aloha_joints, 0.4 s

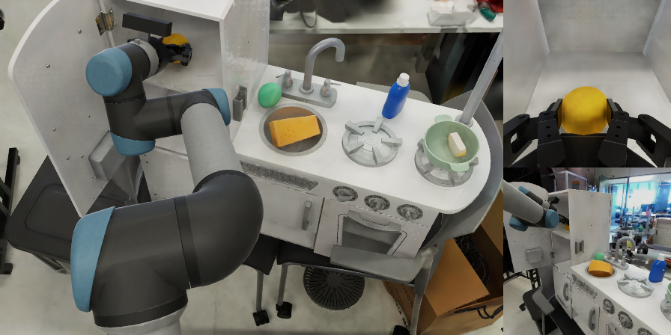R joints -164 -36 62 -169 -116 18, 890 285 293, 82 -22 -53, -26 -97 0, 47. Camera -8 61 1138, 57 3 -82, 6 -100 0
[-2.858, -0.627, 1.075, -2.955, -2.028, 0.312, 0.56]

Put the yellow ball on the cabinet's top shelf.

[-2.860, -0.616, 1.065, -2.962, -2.027, 0.316, 0.84]
